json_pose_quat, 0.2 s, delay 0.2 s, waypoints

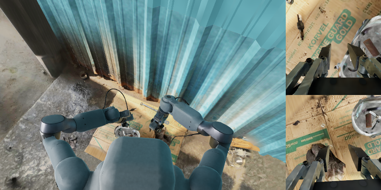R 382 -64 161, -34 24 -91, 57 82 0, 39. L 460 118 108, 19 -27 -94, -94 -32 -10, 33. Camera -16 -6 1479, 46 2 -89, 7 -100 1
{"right": {"position": [0.382, -0.064, 0.161], "rotation": [0.203, -0.292, -0.932, -0.063], "gripper": 0.039}, "left": {"position": [0.460, 0.118, 0.108], "rotation": [0.052, 0.797, -0.581, 0.158], "gripper": 0.033}}

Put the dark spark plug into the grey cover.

{"right": {"position": [0.382, -0.065, 0.161], "rotation": [0.197, -0.294, -0.933, -0.066], "gripper": 0.040}, "left": {"position": [0.571, 0.114, 0.079], "rotation": [0.036, 0.805, -0.563, 0.182], "gripper": 0.036}}
